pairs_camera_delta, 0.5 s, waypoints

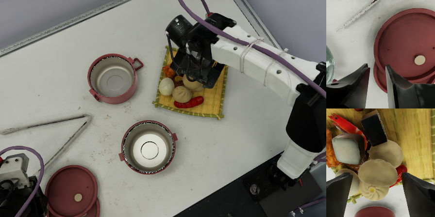R 89 -94 750, 12 4 99, 87 47 -12, 75. L -321 236 651, -9 -16 98, 98 -19 6, 24. Camera 775, 1 -27 -96

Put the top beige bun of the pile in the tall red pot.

R: position x=+2 y=+0 z=+4 rotation rx=-0.3 ry=+0.9 rz=+0.4 grip=-25 | L: position x=-1 y=-1 z=+0 rotation rx=+0.0 ry=+0.0 rz=+0.2 grip=-1
